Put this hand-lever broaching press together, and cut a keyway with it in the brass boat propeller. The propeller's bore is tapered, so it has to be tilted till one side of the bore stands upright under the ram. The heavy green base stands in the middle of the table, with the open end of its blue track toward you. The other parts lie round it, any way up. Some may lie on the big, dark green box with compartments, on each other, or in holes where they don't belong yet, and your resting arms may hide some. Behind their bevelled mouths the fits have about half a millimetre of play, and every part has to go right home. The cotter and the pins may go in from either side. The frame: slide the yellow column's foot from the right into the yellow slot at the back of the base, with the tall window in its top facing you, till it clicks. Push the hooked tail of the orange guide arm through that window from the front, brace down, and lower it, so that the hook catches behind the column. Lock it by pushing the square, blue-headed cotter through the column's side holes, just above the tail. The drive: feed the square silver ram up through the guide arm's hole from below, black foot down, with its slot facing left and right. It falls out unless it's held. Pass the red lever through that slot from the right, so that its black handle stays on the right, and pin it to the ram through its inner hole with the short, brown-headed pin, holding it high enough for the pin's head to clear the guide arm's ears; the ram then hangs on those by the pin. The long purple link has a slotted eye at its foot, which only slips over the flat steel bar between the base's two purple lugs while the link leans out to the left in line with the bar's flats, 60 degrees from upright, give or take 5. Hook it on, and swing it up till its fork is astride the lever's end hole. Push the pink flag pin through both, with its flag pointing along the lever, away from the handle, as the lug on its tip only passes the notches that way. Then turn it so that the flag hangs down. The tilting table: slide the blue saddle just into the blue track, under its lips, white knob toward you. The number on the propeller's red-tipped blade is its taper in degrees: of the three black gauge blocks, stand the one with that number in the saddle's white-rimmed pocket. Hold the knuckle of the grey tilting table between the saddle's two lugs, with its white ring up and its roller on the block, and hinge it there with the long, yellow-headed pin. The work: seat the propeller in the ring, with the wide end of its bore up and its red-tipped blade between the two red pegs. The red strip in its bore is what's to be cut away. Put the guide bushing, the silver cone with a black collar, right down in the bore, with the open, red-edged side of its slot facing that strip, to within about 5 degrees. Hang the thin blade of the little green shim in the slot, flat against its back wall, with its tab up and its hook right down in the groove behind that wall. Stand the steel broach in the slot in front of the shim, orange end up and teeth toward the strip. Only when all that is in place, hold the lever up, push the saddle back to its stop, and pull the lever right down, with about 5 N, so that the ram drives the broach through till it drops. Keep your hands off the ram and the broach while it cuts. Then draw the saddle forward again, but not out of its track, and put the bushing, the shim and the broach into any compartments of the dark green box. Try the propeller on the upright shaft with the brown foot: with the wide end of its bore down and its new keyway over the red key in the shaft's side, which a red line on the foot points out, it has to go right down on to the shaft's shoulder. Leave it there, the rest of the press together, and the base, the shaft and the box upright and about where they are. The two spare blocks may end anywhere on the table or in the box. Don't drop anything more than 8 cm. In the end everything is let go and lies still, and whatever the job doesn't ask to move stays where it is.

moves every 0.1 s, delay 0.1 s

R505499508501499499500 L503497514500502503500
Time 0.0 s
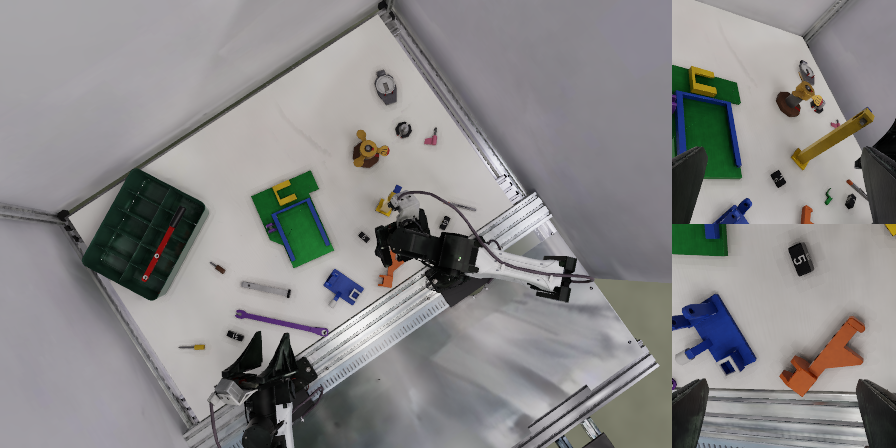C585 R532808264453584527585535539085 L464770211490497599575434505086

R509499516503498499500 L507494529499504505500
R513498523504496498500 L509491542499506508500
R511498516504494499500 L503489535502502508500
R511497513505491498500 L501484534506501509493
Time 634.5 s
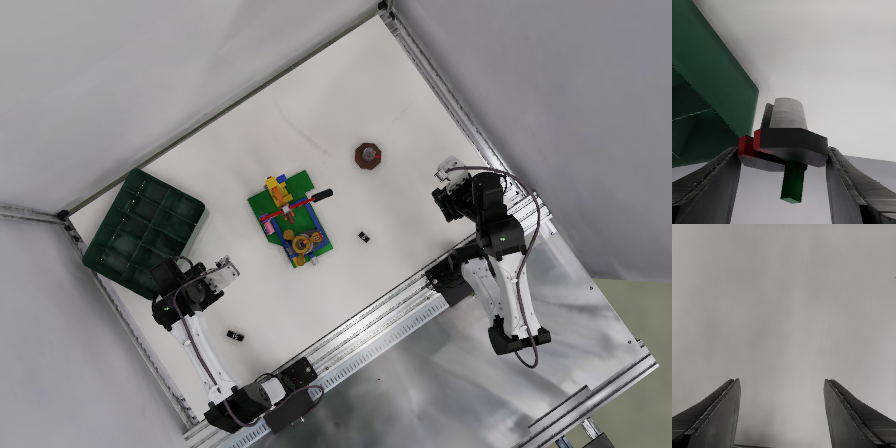C585 R564801295455574550576503565049 L404819226495599513561514422046

L460492501502481498490
L460494500502482498490
L462495499503483498490
L462497504504488497490
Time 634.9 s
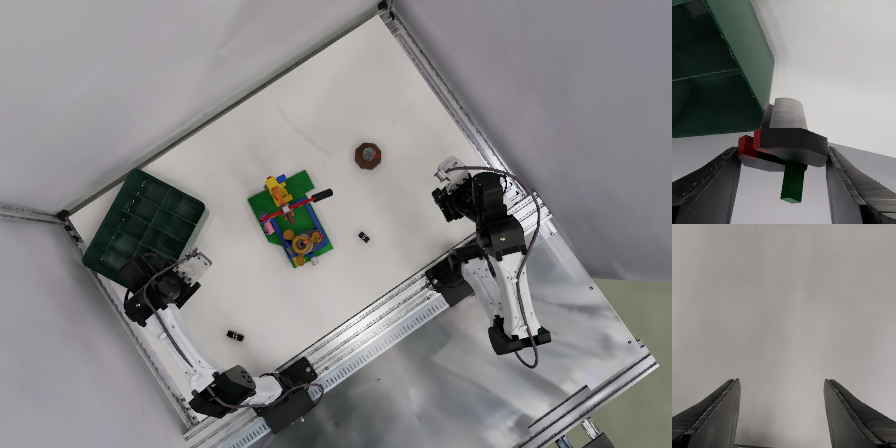C585 R564801295455574550576503565049 L391819227495599513574513434046

L463498509505493496490
L464498514506498496490
L470501515507501496490
L478503513507504496490
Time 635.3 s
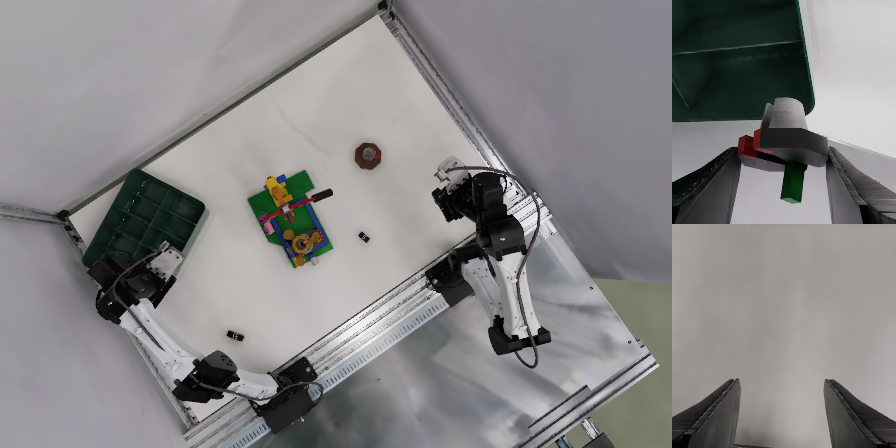C585 R564801295455574550576503565049 L378821230497599517580512441046

L486502512507506496490
L489500512506506498490
L490498511506505499490
L492497510505505499490
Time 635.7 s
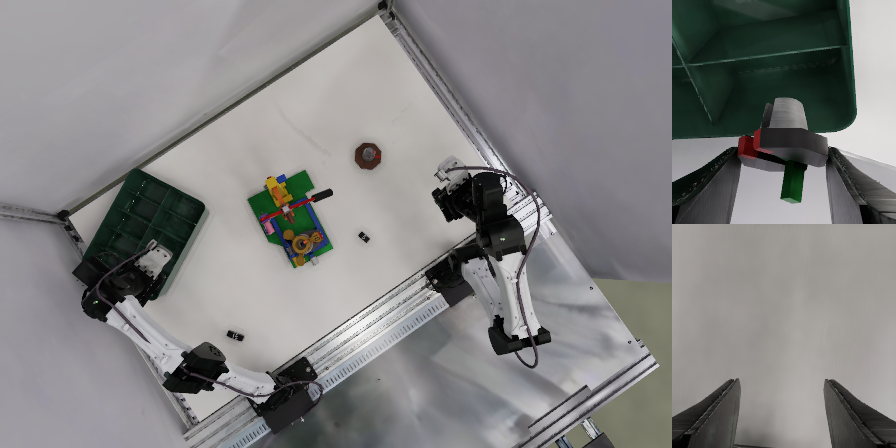C585 R564801295455574550576503565049 L372824232502598521579512439046

L492496509505504499490
L492496508505503499490
L493497507504503499490
L494497506504503499490
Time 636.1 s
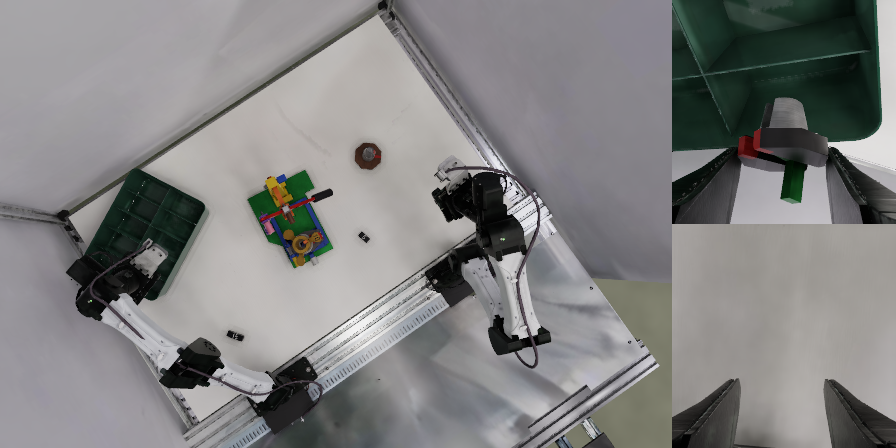C585 R564801295455574550576503565049 L369825234504597524577512438046

L496496506504503500490
L499495504503502500490
L500493503
L500493503
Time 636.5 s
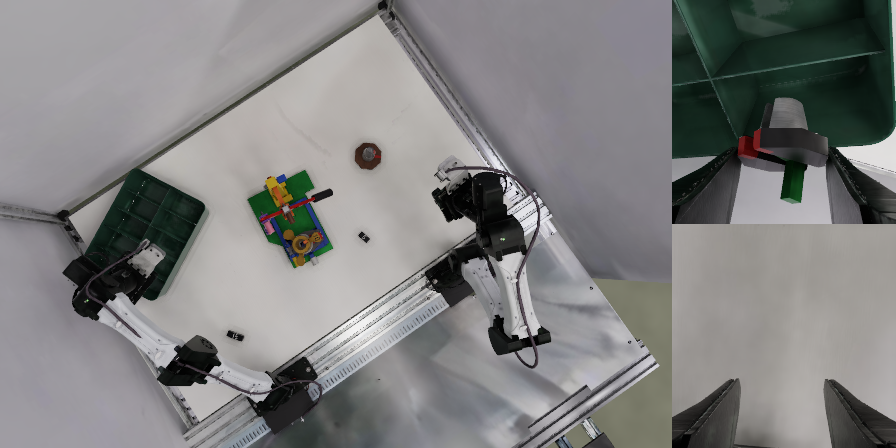C585 R564801295455574550576503565049 L368826235506597525576512436046

L500493503
L500493504
L500494503
L500495502
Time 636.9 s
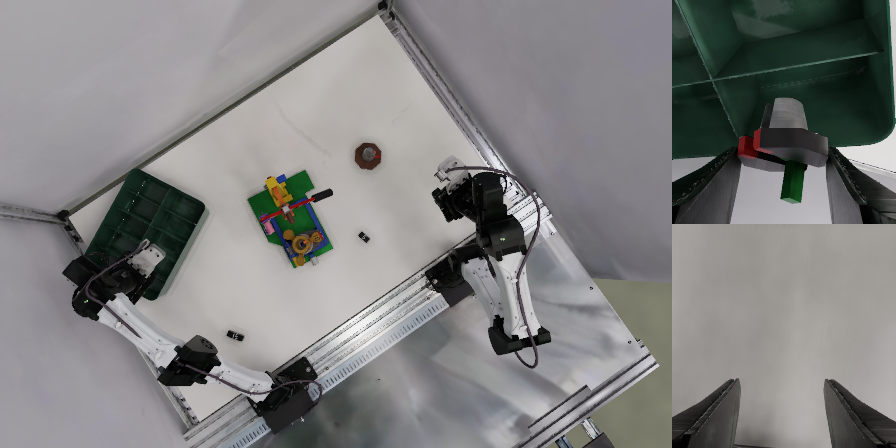C585 R564801295455574550576503565049 L368826235506596526576513436046

L500496501
L500497501
L500497501
hold
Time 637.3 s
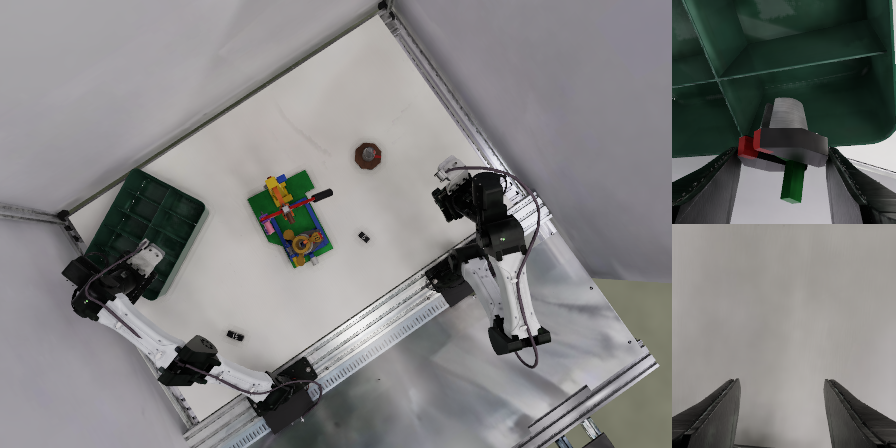C585 R564801295455574550576503565049 L368825236506596527576514436046

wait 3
L499497500501500501490
L499496500501500502490
L499503500
L500511499
L499519499
L496519501502500504490
